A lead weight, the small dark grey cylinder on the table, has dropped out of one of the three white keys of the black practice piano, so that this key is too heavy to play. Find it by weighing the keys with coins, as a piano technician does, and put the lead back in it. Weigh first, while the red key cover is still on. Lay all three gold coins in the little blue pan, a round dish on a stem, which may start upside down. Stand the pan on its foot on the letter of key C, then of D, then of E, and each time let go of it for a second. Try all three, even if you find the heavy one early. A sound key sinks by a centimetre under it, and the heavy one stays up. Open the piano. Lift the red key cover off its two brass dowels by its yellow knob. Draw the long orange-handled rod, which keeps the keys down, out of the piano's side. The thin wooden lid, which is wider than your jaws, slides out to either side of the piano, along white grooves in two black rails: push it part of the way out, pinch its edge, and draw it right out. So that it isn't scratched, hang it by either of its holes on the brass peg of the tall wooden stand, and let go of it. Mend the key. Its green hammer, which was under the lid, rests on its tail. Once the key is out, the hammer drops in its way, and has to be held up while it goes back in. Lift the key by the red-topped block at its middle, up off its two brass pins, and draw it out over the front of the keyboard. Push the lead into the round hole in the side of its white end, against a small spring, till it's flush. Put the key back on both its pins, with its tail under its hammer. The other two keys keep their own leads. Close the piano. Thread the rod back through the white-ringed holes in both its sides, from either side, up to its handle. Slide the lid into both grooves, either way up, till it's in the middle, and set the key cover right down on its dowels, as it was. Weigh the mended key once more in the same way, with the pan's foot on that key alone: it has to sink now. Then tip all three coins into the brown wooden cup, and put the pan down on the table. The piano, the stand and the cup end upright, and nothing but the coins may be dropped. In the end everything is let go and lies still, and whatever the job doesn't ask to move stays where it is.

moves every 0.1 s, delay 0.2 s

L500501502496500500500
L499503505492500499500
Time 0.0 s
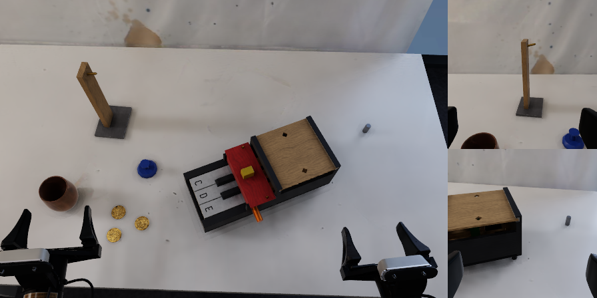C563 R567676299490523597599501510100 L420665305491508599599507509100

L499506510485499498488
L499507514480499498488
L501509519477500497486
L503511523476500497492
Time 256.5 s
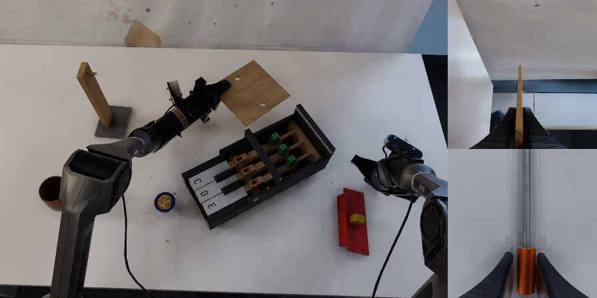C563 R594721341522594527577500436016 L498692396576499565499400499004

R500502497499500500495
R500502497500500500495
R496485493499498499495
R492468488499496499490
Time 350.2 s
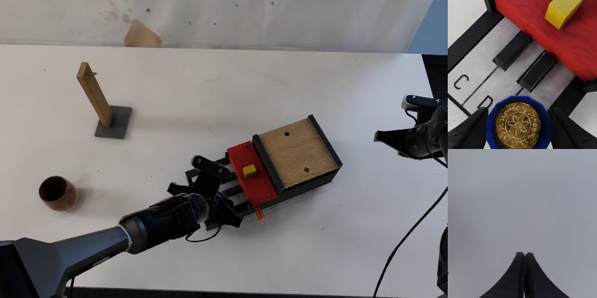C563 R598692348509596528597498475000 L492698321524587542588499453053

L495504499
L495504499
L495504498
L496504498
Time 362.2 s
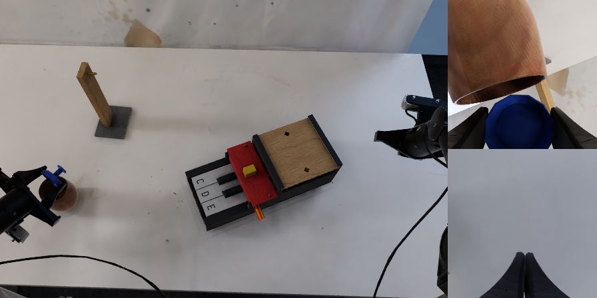C563 R598692348509596528597498475000 L399697334536549579422470555050

L503494501504500497500
L503495501503500498500
L503495501503500498500
L503495501503500498500
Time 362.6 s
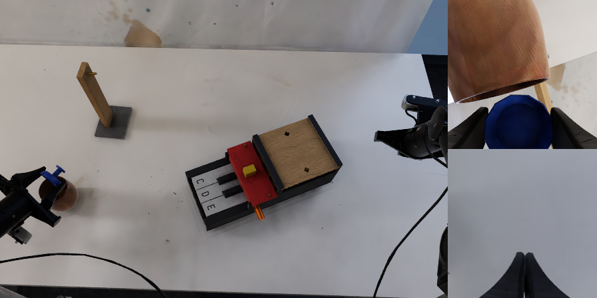C563 R598692348509596528597498475000 L399697334537545581420472553050

L503495501503500498500
L503495502503500498500
L503495502503500498500
L502496501
L502497501
L502497501
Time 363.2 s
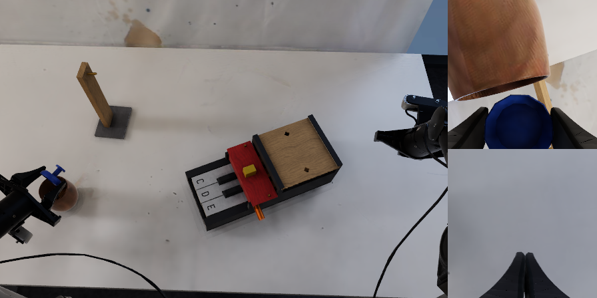C563 R598692348509596528597498475000 L399697334537544582419472552050

L502497501
L502498500
L502498501
L502497501
L502497501
L502497501
L502497501
L503496502499502504500
L504495502495505510500
L503494503492506516500
L502494504490508520500
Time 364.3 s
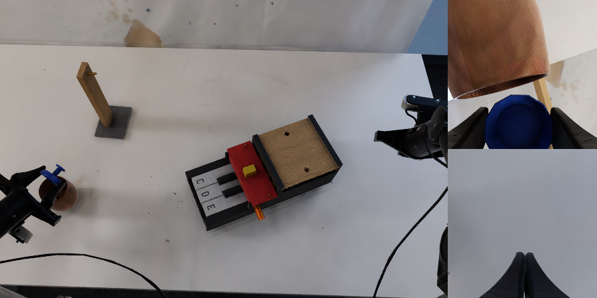C563 R598692348509596528597498475000 L399696334537545581420471553050

L501495504489508523500
L500495504489508523500
L499494503491509524500
L497493503493509524500
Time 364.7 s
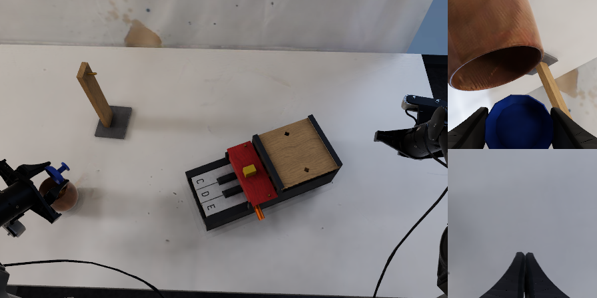C563 R598692348509596528597498475000 L402695335535559573432463563050

L496493503495510525500
L496492503497511525500
L495492503499512526500
L495491503500512526500
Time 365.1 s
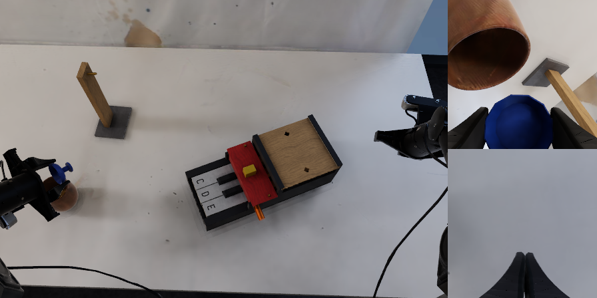C563 R598692348509596528597498475000 L403694335528572564450454573050

L495491504500513526500
L495490504500513526500
L494490502500514525500
L493490501500515524500
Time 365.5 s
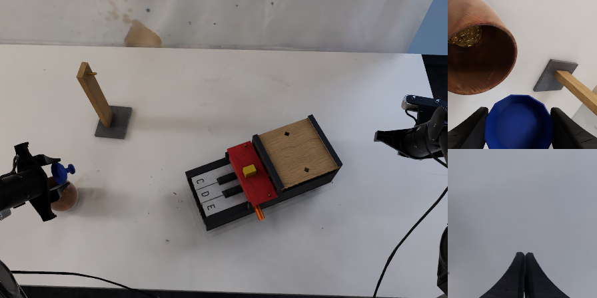C563 R598692348509596528597498475000 L404693335520578559473447580050

L493491498499516522500
L493492496498518521500
L493492494498519521500
L494492493497520520500
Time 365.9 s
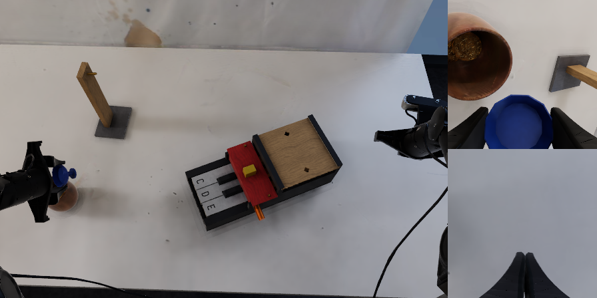C563 R598692348509596528597498475000 L405693333514584553498447584050

L496492492497521519500
L497492492496521518500
L497492492496521518500
L497491492496521518500
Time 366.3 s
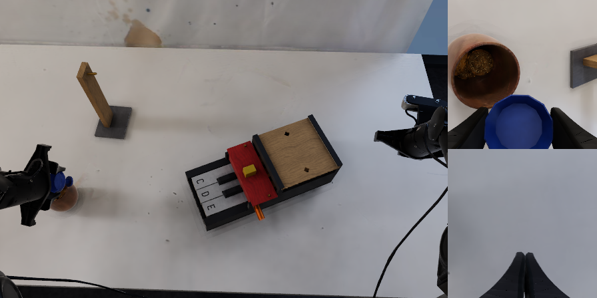C563 R598692348509596528597498475000 L404693330509588546525453584050

L496490492496521518500
L495490493496521517500
L495491493496521517500
L495491493496521517500
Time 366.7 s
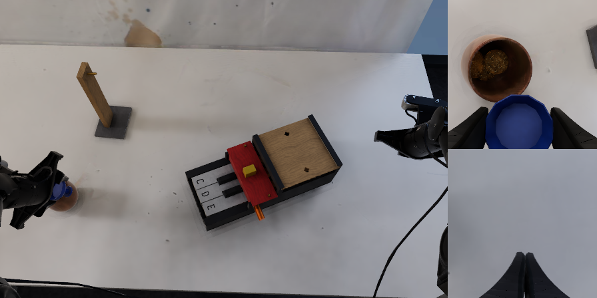C563 R598692348509596528597498475000 L404693325506592538551465579050

L495493494496521517500
L494494495496520517500
L494494499498515513500
L494495500498514512500
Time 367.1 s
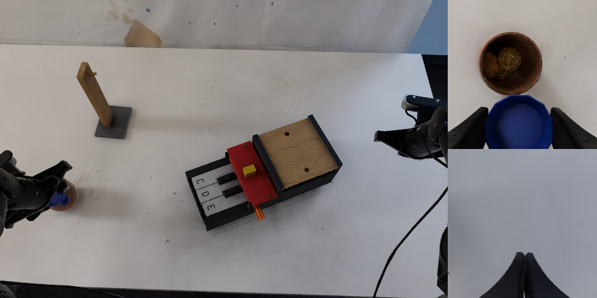C563 R598692348509596528597498475000 L404693321500595530571479567050

L494497501498515512500
L495497502498513511500
L494499501498513511500
L494500501498513511500
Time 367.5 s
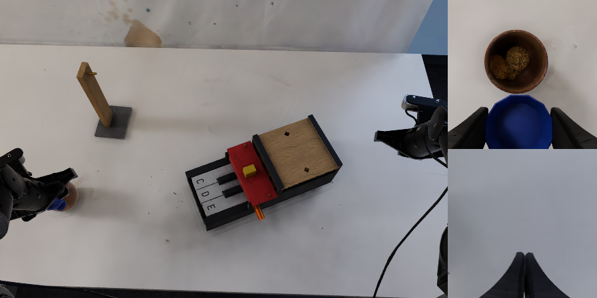C563 R598692348509596528597498475000 L403694320494596526582490556050

L495500502499510508500
L496499504500506506500
L496498505501503504500
L497498505502502503500
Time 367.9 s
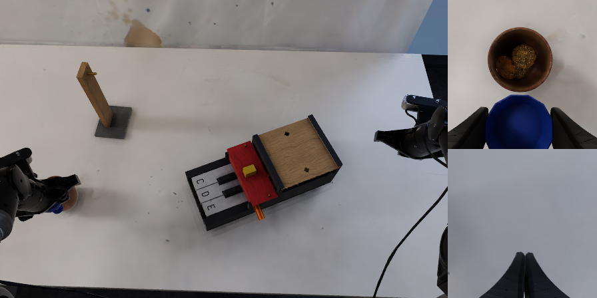C563 R598692348509596528597498475000 L402694319490597523589498546050

L497497505502501502500
L497497505502501502500
L497497505502501502500
L497497505502501502500
L497497505502501502500
L497497505502501502500
L497497505502501502500
L497498505502501502500
L497498505
L498498505
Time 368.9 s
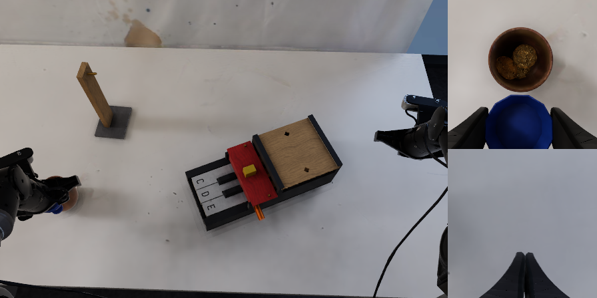C563 R598692348509596528597498475000 L402694319489597523589500545050

L499498504
L499498504
L499498504
L499498504
L499498504
L499498503
L499499503
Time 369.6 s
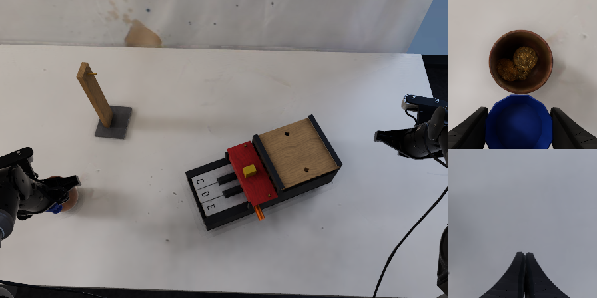C563 R598692348509596528597498475000 L402694319488596524590500544050

L499499502
hold
hold
hold
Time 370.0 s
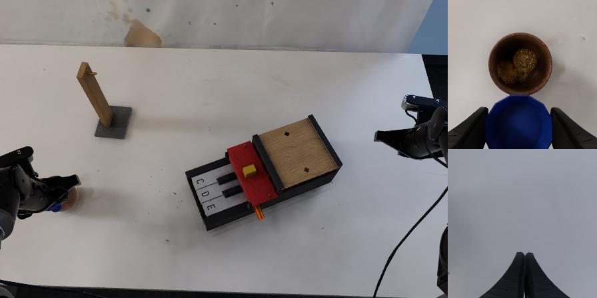C563 R598692348509596528597498475000 L402694320488596524590500544050

L506494509502498501500
L512489516503496502500
L502488526505493503500
L489489531505490503500
L482491532505490503500
L478495535505489504500
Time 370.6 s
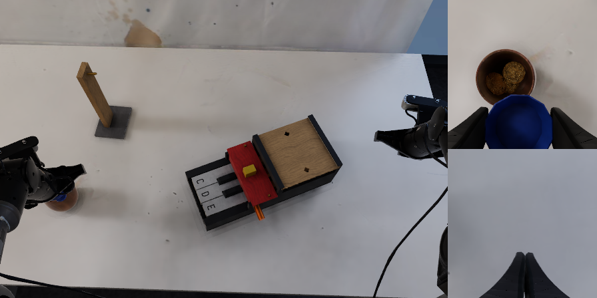C563 R598692348509596528597498475000 L403691326484595528588501547050

L476500536506489504500
L477503535505489504500
L477510532505490503500
L477517530505489503500
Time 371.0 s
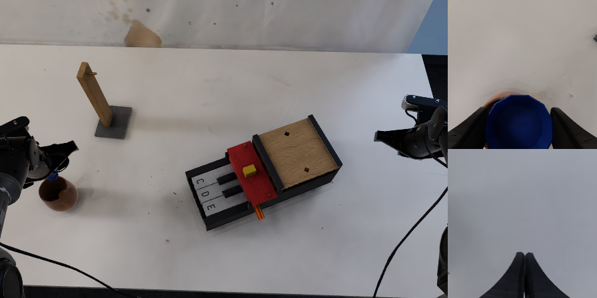C563 R598692348509596528597498475000 L397690338477592530582502557050

L478520527505490503500
L480524523505490502500
L482524519504491502500
L484522515504492501500
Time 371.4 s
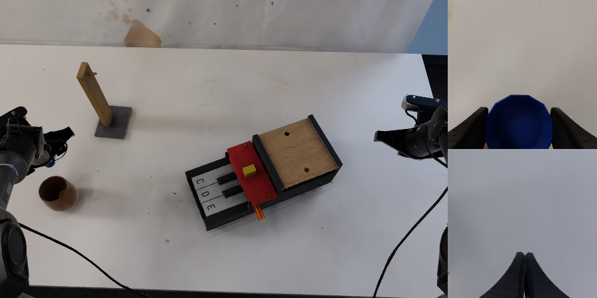C563 R598692348509596528597498475000 L390696348470590531576502565050

L486518512503493501500
L489511508503495501500
L491509506503496501500
L492508505502496500500
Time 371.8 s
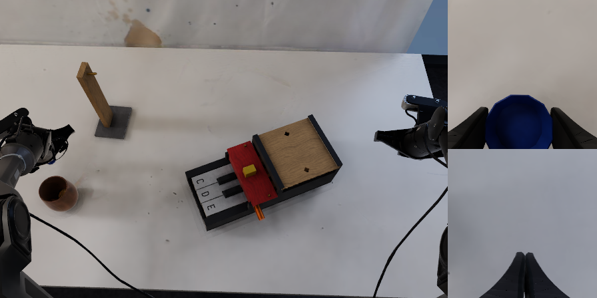C563 R598692348509596528597498475000 L386704353467589532571501571050

L492508504502496500500
L493507503501497500500
L493506502501497500500
L493506502501497500500
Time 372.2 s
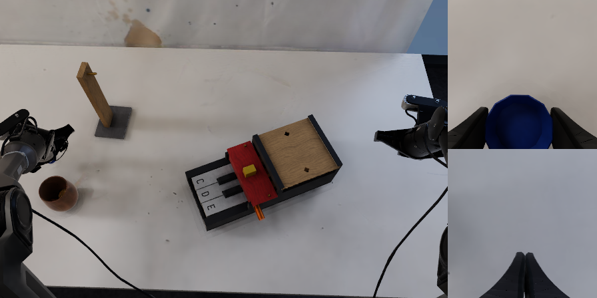C563 R598692348509596528597498475000 L385708355465588532568500573050

L493506502501497500500
L494505502501497500500
L495502501
L496499500
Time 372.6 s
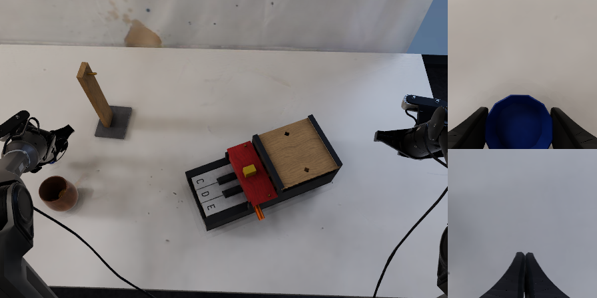C563 R598692348509596528597498475000 L384710356465588532567500574050

L496498499
L497499499
L497498499
L497498499
L497499499
L497499499
L497498499
L497498499
L497498499
L497499499
L497499499
L497499499
L498499499
L498504499
L498508499
L498510499
